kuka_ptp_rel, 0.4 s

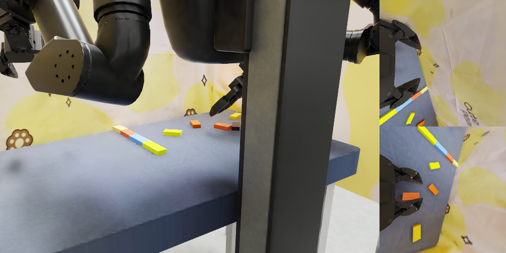R joints 42 -22 -2 -142 -6 48 16, 289 -200 60, 62 30 -73, 44 -90 0, 47. L joints 21 9 28 -153 -14 75 -54, 368 334 213, 76 -22 -61, -25 -97 3, 92. Camera -566 442 332, 81 -51 -29, -53 -85 0

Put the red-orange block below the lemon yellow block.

R: PTP_REL {A1 1.28, A2 1.15, A3 -1.86, A4 1.61, A5 -0.29, A6 -2.33, A7 -0.09}
R: GRIP(47.8)
